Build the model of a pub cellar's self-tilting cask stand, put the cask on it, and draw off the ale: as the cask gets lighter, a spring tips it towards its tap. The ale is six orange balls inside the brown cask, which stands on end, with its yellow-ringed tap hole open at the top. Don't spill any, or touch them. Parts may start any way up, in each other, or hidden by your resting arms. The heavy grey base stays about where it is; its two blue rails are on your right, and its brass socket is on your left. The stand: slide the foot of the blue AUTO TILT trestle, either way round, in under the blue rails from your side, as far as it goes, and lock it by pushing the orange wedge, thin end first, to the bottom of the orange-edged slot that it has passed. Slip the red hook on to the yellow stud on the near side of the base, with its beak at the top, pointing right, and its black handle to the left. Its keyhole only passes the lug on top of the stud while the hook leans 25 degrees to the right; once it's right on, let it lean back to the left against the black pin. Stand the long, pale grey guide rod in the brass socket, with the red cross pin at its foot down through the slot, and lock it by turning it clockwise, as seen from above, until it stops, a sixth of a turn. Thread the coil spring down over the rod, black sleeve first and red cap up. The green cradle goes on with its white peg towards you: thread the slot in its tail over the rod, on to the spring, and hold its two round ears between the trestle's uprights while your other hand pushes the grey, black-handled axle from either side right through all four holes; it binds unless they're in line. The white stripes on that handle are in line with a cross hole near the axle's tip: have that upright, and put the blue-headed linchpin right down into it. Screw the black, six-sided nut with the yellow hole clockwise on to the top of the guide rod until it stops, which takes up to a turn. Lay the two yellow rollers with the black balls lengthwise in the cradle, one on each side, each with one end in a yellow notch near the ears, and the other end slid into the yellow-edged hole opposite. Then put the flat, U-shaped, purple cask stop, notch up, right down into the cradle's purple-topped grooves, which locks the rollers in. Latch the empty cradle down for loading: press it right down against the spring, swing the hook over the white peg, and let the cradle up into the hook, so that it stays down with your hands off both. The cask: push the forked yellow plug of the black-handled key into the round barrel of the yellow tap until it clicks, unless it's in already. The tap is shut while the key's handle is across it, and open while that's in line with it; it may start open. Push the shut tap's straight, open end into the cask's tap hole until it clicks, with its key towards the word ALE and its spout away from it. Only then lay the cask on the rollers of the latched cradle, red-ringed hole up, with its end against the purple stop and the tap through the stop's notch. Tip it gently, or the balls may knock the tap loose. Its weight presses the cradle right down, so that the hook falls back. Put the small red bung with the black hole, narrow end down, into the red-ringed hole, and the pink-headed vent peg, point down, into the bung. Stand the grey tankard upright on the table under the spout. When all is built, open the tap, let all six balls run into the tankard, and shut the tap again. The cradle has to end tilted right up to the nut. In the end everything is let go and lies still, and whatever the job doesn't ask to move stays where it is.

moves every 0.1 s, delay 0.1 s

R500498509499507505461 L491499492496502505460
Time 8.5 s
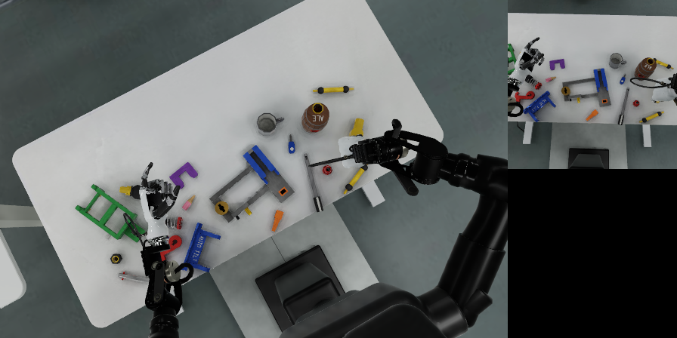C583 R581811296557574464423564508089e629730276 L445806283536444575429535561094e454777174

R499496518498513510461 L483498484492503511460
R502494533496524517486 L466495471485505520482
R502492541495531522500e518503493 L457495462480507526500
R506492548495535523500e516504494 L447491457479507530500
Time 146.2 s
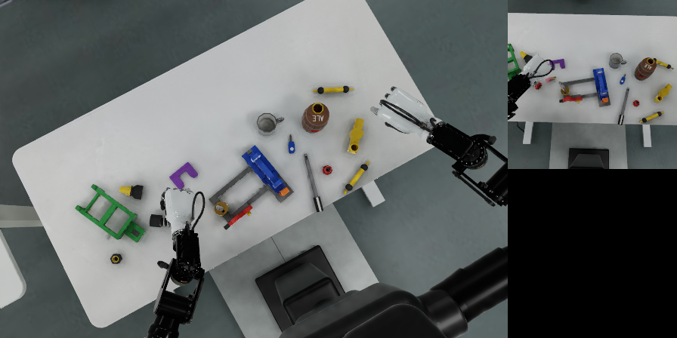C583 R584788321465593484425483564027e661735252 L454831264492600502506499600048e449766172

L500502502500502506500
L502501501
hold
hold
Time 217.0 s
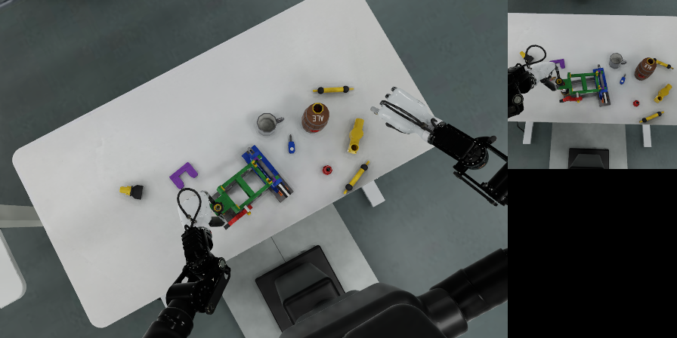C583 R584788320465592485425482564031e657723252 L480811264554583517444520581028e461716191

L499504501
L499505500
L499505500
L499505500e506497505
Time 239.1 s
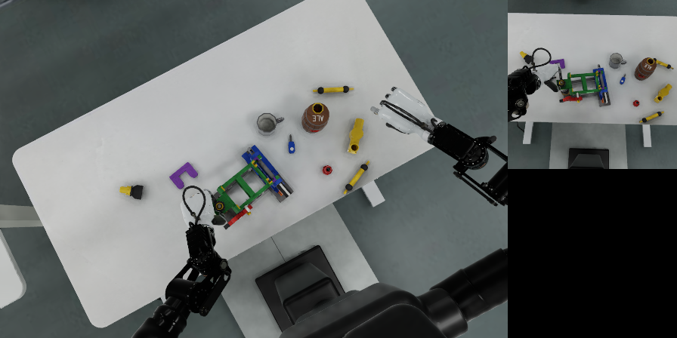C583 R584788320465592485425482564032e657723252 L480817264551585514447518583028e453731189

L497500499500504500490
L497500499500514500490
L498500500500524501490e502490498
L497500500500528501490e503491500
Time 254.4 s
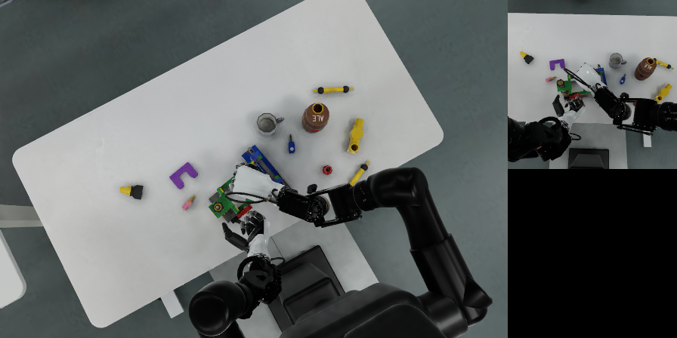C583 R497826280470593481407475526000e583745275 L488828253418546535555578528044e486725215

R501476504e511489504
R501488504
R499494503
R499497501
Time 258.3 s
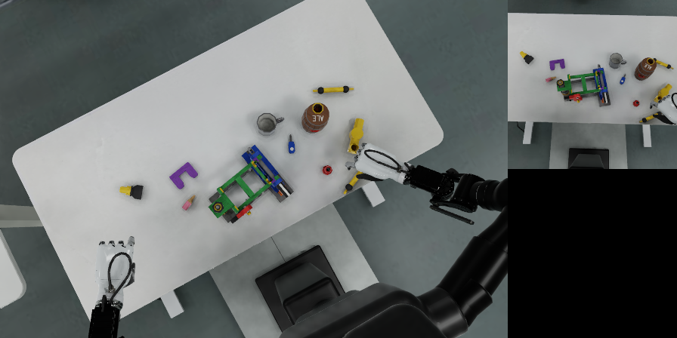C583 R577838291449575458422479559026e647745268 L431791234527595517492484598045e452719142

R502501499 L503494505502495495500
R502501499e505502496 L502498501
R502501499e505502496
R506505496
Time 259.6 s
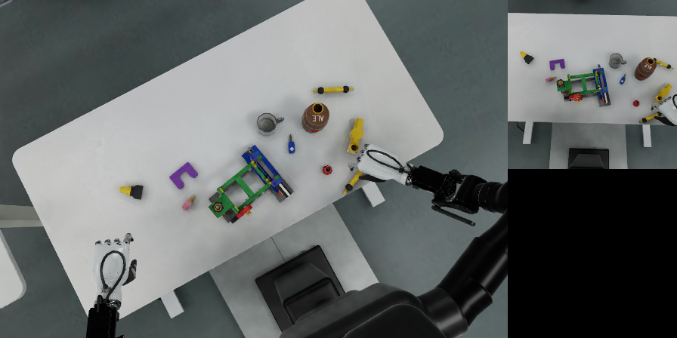C583 R579839290449575458422480559026e649747267 L432789236532592522484482597045e452719141

R501520483
R496521489e500521498
R494519493e501521496
R501523490497500498500
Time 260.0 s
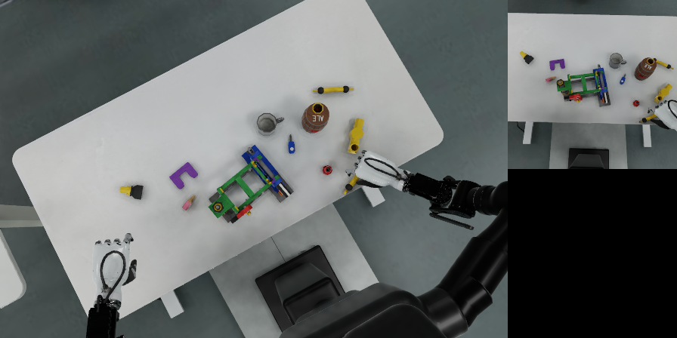C583 R578845287448575459422478559026e649752267 L432789236532592522484482597045e452719141

R499512495499500499471
R498503498500500500471
R499500499500500500492
R498500499500500501492
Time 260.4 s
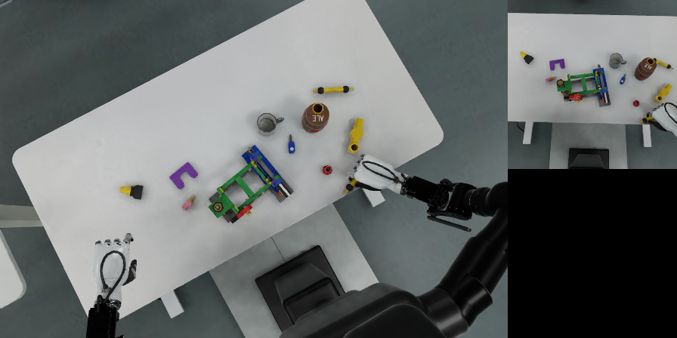C583 R579850285449575458422480559013e648755266 L432789236532592522484482597045e452719141

R499500500500500501492
hold
hold
hold
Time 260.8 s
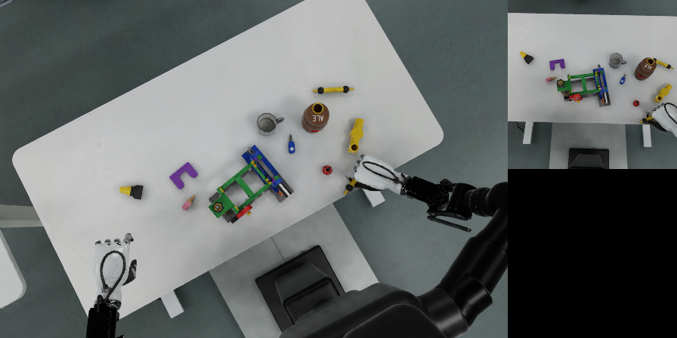C583 R578850285449575458422480559013e649755266 L432789236532592522484482597045e452719141

hold
R499486500
R499472500
R500467503
R502470504
R502482504e511489490
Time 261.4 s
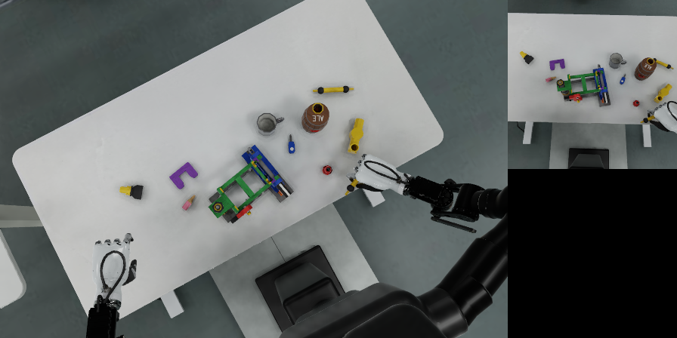C583 R578841284449575457422480559013e651749265 L432789236532592522484482597045e452719141

R501493504e507497493
R506504496
R502501498
hold
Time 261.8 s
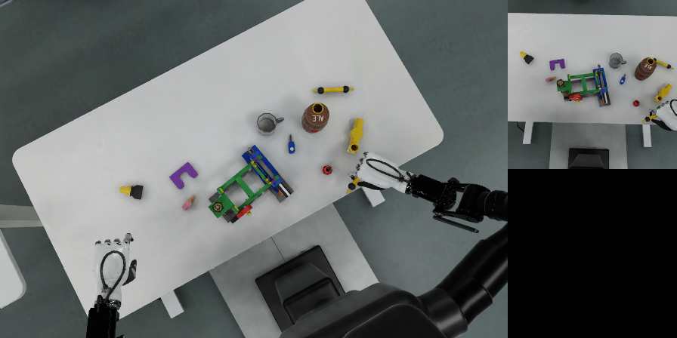C583 R578837285449575458422480559013e654747263 L432789236532592522484482597045e452719141

hold
R491494500499500499492
R481487500499501498492
R461478503499502499492
R448474502499503498492
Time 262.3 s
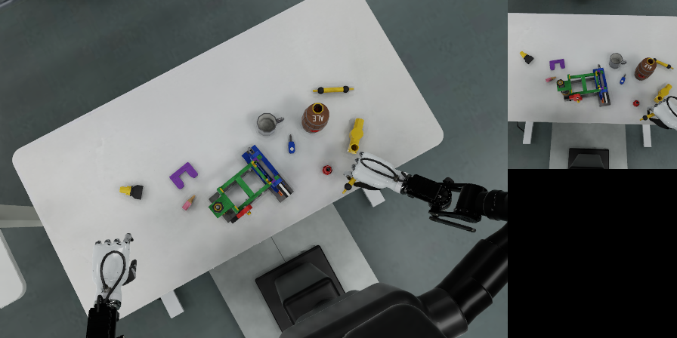C583 R571834285450576458423484562013e651746265 L432789236532592522484482597045e452719141

R436474499499502499492
R432476498498502499492
R430479497498502498492
R429480496499501498492
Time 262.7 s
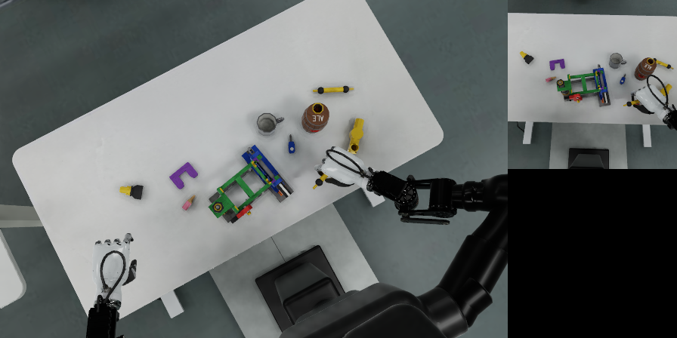C583 R550826286451577459427489567013e641749272 L432789236532592522484482597045e452719141

R429482496499501498492
R429484495498502498492
R428487495498502498492
R428489495498501498492
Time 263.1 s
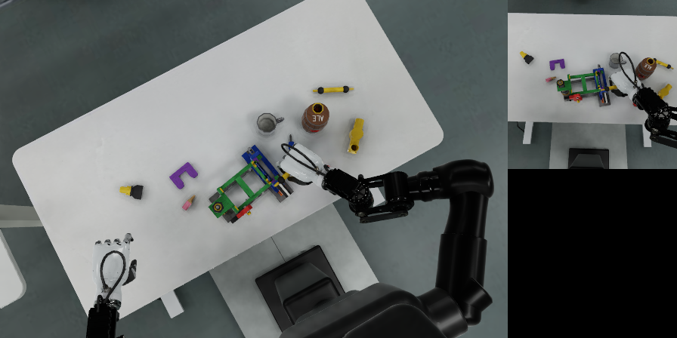C583 R523820287452578460431494572013e617753279 L432789236532592522484482597045e452719141

R431493494498501498492
R434497494499502498492e428488488
R450506494500501498492e444492486
R464510495
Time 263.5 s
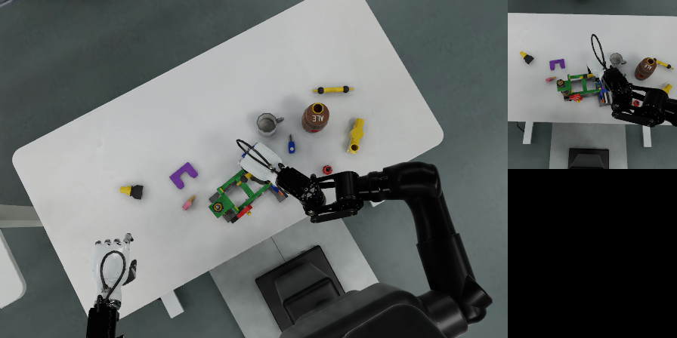C583 R498820286453578459434500575013e592753277 L432789236532592522484482597045e452719141

R483518495
R493519495
R498512496
R500504498e496497499
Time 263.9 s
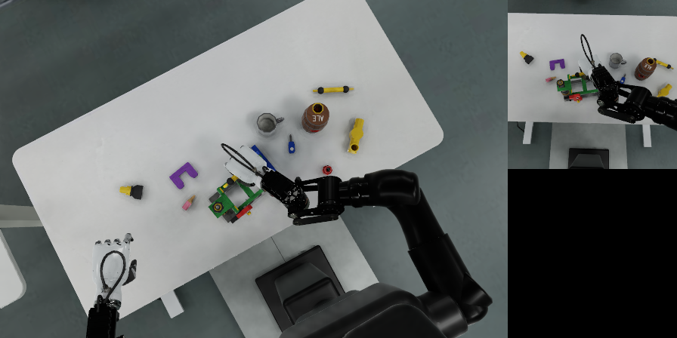C583 R491825285453578460434499575013e583755274 L432789236532592522484482597045e452719141

R501502499e497495500
hold
hold
hold
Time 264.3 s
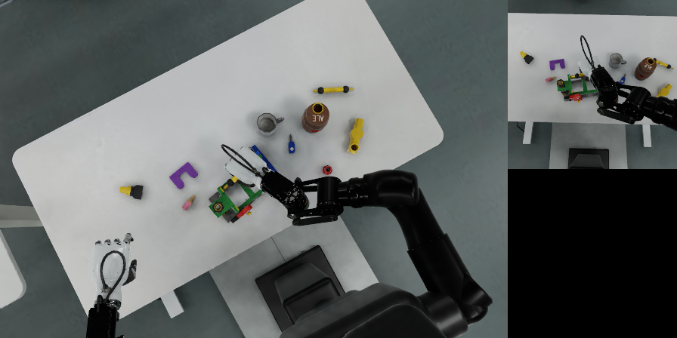C583 R492826284453578459434499575013e582754274 L432789236532592522484482597045e452719141

hold
R500500499500501500492
R500501499499502501492
R500501497
R500502498
R500501498e496492499
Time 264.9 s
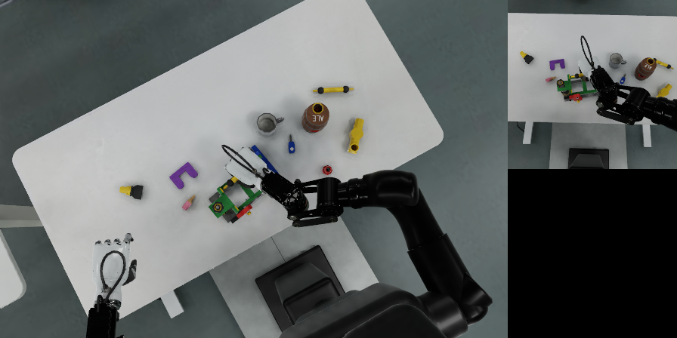C583 R492826284452578460435499576013e582754274 L432789236532592522484482597045e452719141

R499501498e495490499
R496496499
R496497499
R497499499
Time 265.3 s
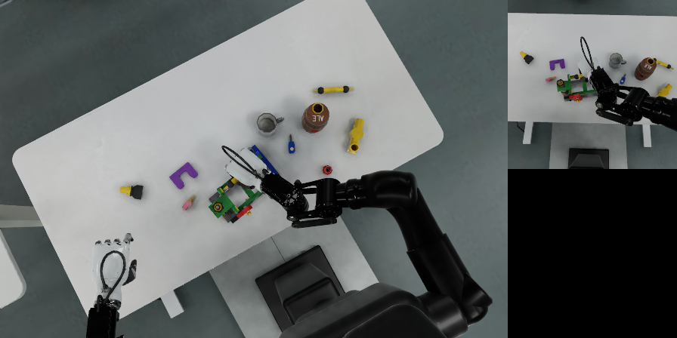C583 R491827283452578459435500576013e581752273 L432789236532592522484482597045e452719141

R498499498
R498500498499500501492e495492498
R497500498e494490498
R494495499
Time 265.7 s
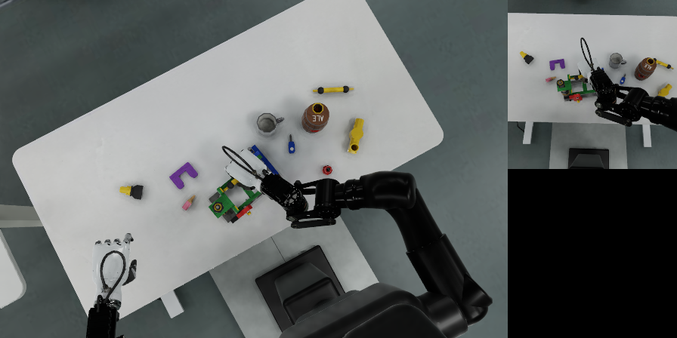C583 R491827283452577459435500576013e580751273 L432789236532592522484482597045e452719141

R496497498
R497499498
R497499498
R500500500
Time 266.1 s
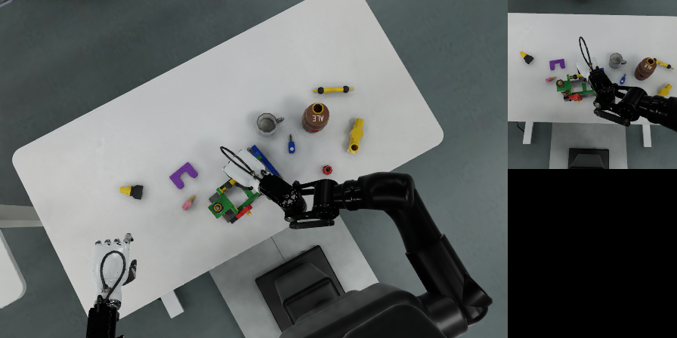C583 R490827283452577459435500576013e579750272 L432789236532592522484482597045e452719141

hold
hold
hold
hold
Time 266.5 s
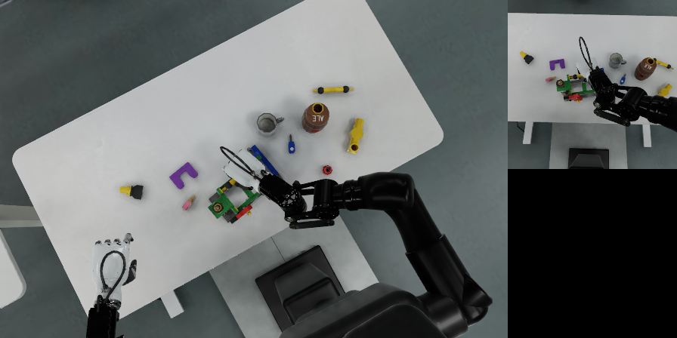C583 R490827283452577459435500576013e579750272 L432789236532592522484482597045e452719141

R502499501
R504498503499501502492
R503498503
R502500502
hold
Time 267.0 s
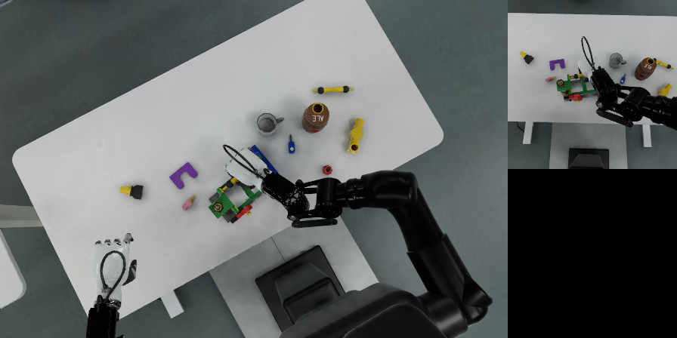C583 R491826283450576459435499576013e580750273 L432789236532592522484482597045e452719141

hold
R500500500
R499500499
hold
R498500498
R498500498
R498500498e494492497
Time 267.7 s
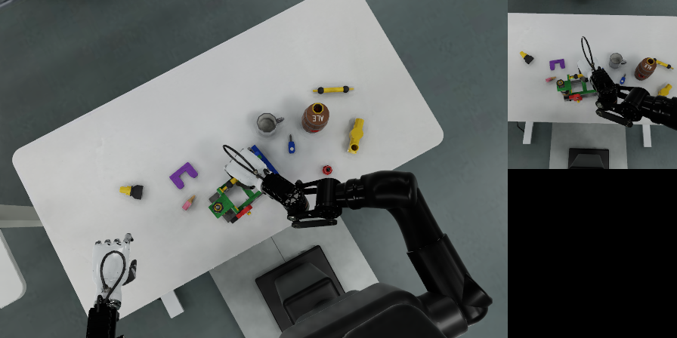C583 R491826283450576459436499577013e580750273 L432789236532592522484482597045e452719141

R497500498e493490497
R494495498500500501492
R496497498
R497499498
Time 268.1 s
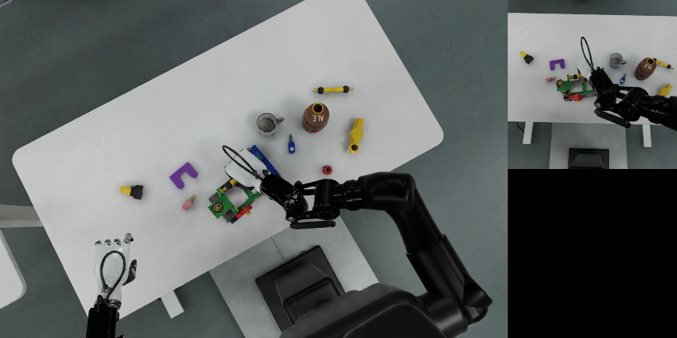C583 R490826282450576458436500577013e578748272 L432789236532592522484482597045e452719141

R496499497
R496498497e494493497
R500500500
R500500500500500500492
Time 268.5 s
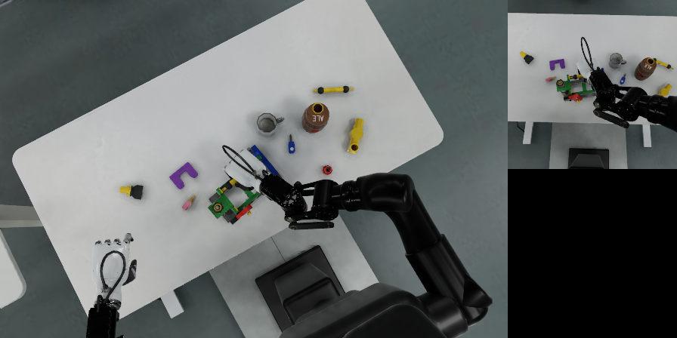C583 R490827282450576458437500577013e577747272 L432789236532592522484482597045e452719141

hold
hold
hold
hold
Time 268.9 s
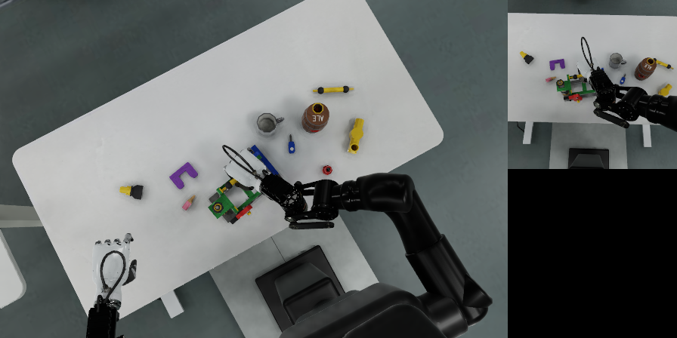C583 R490827282450576459437500578013e577747272 L432789236532592522484482597045e452719141

R500500500501500499492
R501500501
R502500502502499499492
R503500503503499498492
R502499502
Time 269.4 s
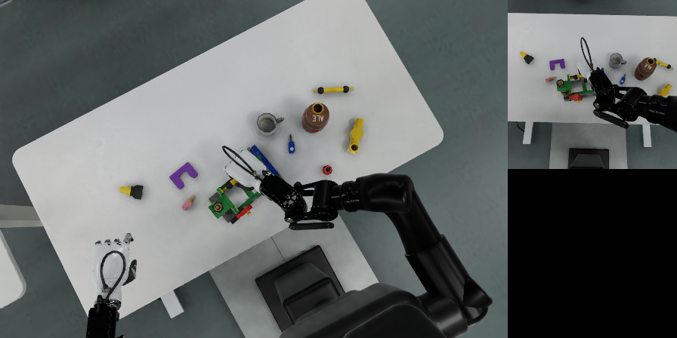C583 R491827283451577460437500577013e576746271 L432789236532592522484482597045e452719141

Re497494498
Re497495498
R498497499
hold
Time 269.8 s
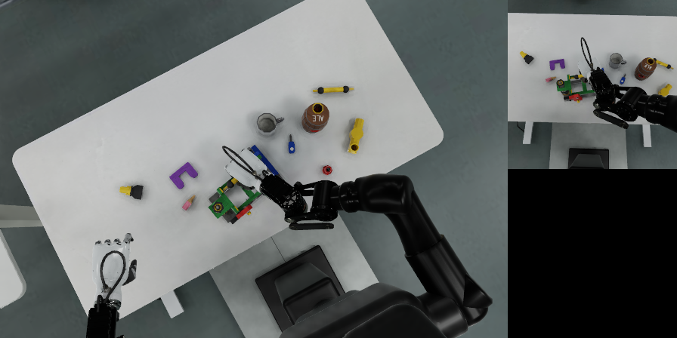C583 R491827283451578460436500577013e576745271 L432789236532592522484482597045e452719141

hold
hold
hold
hold
hold
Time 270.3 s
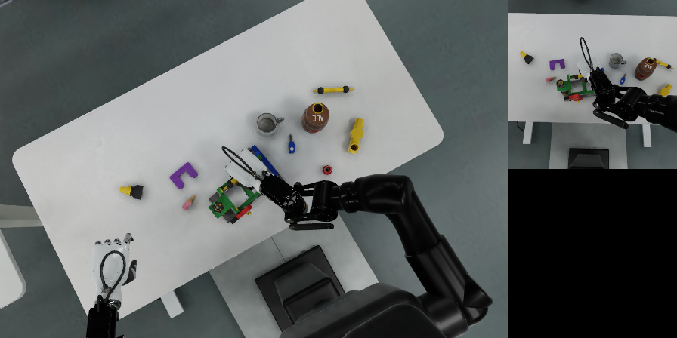C583 R491827283452578460436500577013e576745271 L432789236532592522484482597045e452719141

R499500499
R498500499
R498500499499500501492
R498500499
R499500499
R499500499e495495497
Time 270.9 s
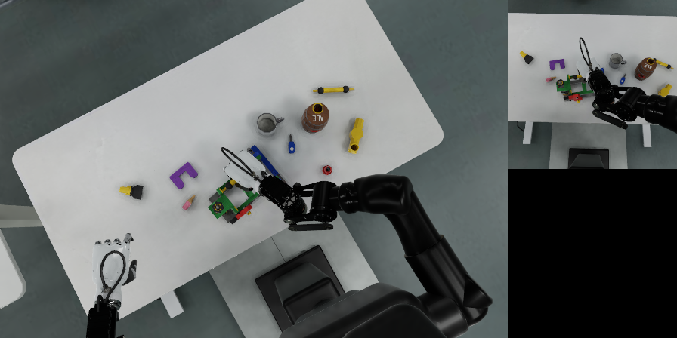C583 R491827282451578460436500577013e575745271 L432789236532592522484482597045e452719141

R498500498e494495496
R495497498
R500500500
hold
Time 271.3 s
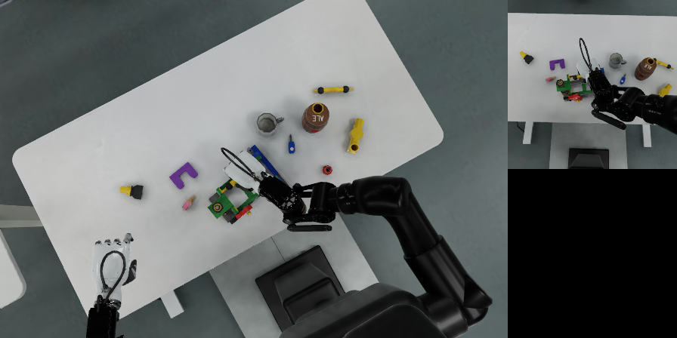C583 R491827282451578460437500577013e574744270 L432789236532592522484482597045e452719141

hold
hold
hold
R499499502
R500498503499500501492
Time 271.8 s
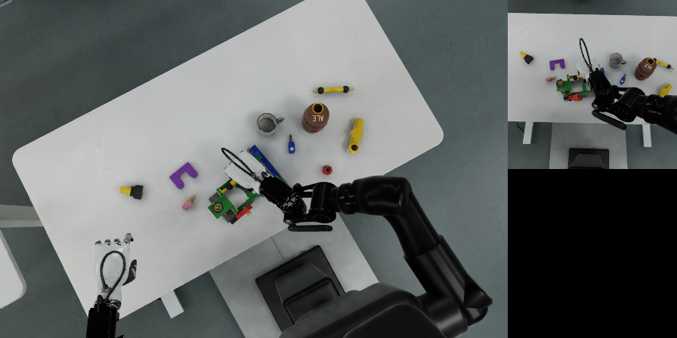C583 R491827282451578460436500577013e574744270 L432789236532592522484482597045e452719141

R500497505
R501498506499500502492
R501499504
R502501503
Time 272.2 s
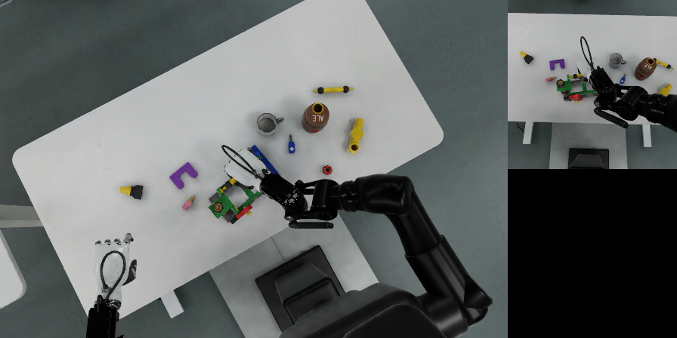C583 R490826283450576458436499577013e576743271 L432789236532592522484482597045e452719141

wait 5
R500500500
R499500499
R499500499
R498499498
R497499497
R497500497
R497500497
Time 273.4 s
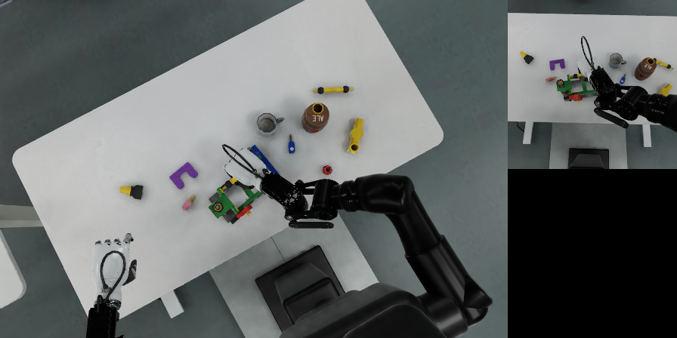C583 R490826283450576459436499577013e576744271 L432789236532592522484482597046e452719141

R497499498
R497499497
R497499497
R497499497
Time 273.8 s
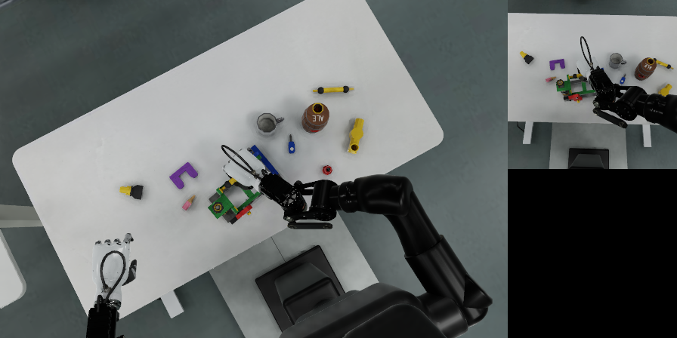C583 R490827283450576459436500577013e575744270 L432789236532592522484482597046e452719141

R496499496
R500500500
hold
hold
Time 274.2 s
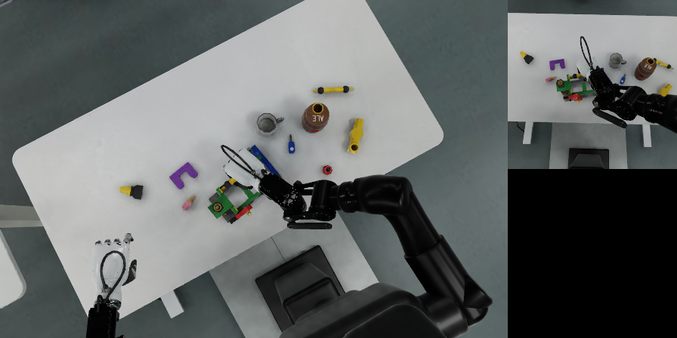C583 R490827283450576459436500577013e575744270 L432789236532592522484482597046e452719141

hold
hold
R501500499
R503500499500501500492
R504500499
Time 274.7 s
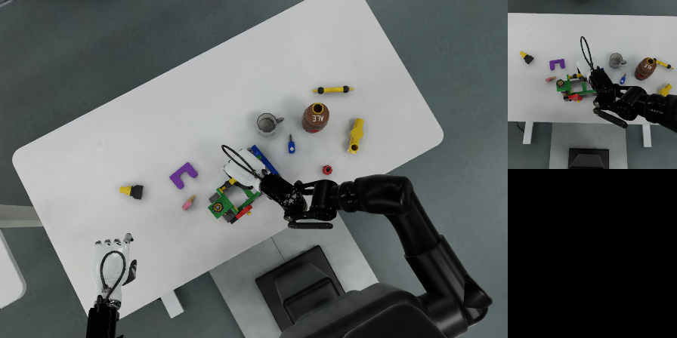C583 R490827283450576459436499577013e575744271 L432789236532592522484482597046e452719141

R505499500
R503499501
R501499502
R500499502
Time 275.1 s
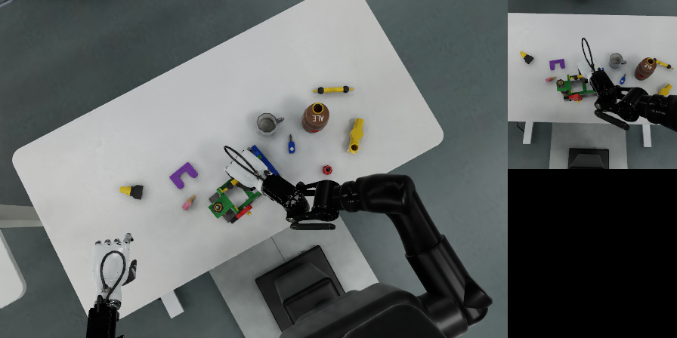C583 R491827282449576459437500577013e576744271 L432789236532592522484482597046e452719141

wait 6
R500500499
R499500498499500501492
R499500498
R499500498
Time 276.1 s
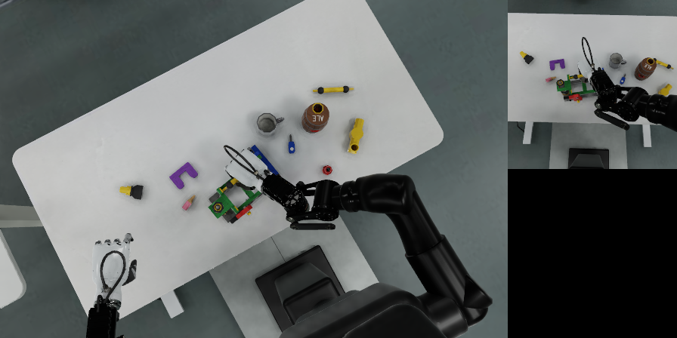C583 R491826283449576459437499577013e576743271 L432789236532592522484482597046e452719141

R498501497
R498501497
R498501496
R498501496e495496497
R498501496e495496496
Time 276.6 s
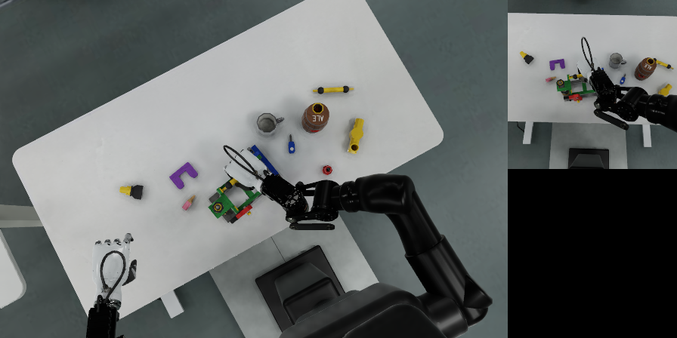C583 R491826282449575459437500578013e576743271 L432789236532592522484482597046e452719141

R495498496
R496499496
R500500500
R500500500500500500492
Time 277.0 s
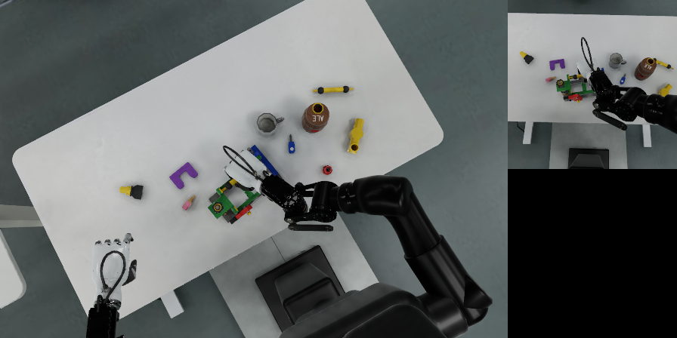C583 R490827282449576459437500578013e575743270 L432789236532592522484482597046e452719141

hold
hold
R499500498
R499500498
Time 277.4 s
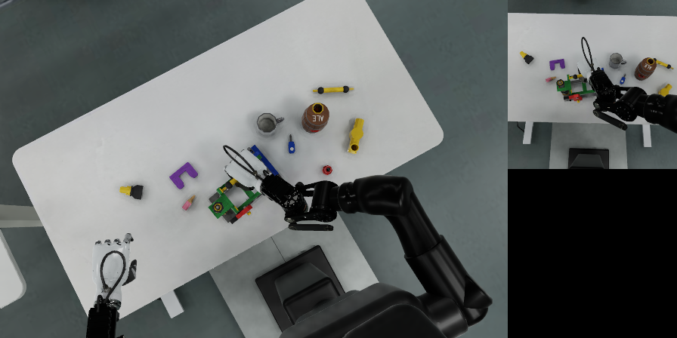C583 R491826282449576459437500578013e575742270 L432789236532592522484482597046e452719141

R500499499499500501492
R502499501498499502492
R503499502498499502492
R504499503498500502492
R502500502
R502501502
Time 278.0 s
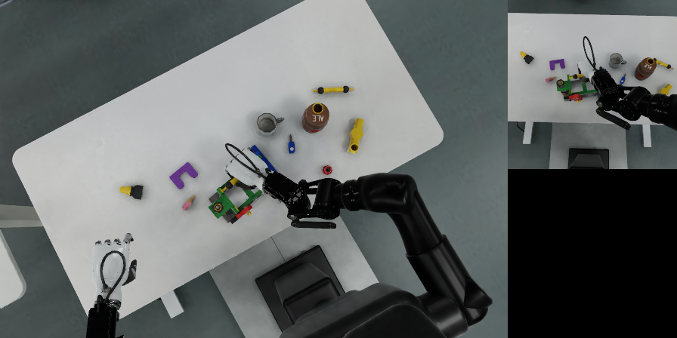C583 R491826283447573457436500577013e577742271 L432789236532592522484482597046e452719141

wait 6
R500500499
R499500498
R498500498
R498500498
R498500498
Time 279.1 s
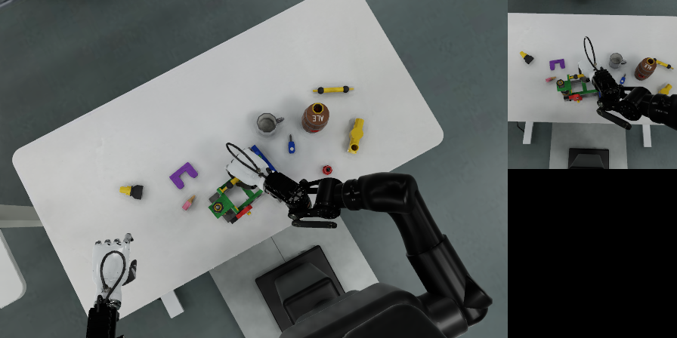C583 R491826282447573456436500577013e577743271 L432789236532592522484482597046e452719141

R498500498
R497500498
R497499498
R497499498
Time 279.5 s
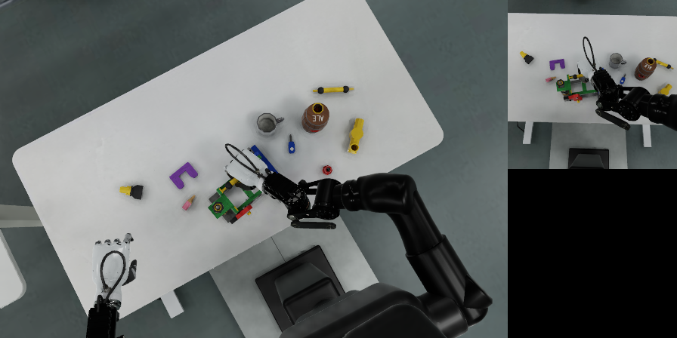C583 R490826282447573457437500577013e576743271 L432789236532592522484482597046e452719141

R497500497
R497500497
R497500497
R497499496
